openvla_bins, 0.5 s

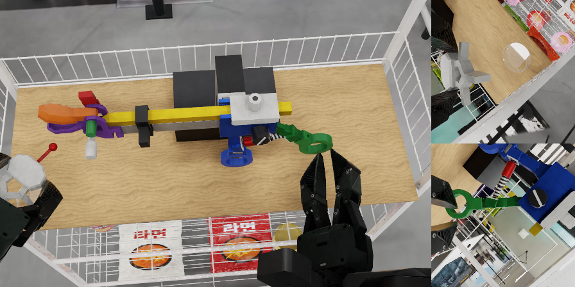R 160 23 717, 6 -85 53, 70 -34 -63, 19. L -254 38 675, 3 -39 92, -80 -56 -21, 53. Camera 774, 0 -43 -90

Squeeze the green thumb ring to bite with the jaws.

128 128 128 128 128 128 49 129 126 105 123 166 191 34
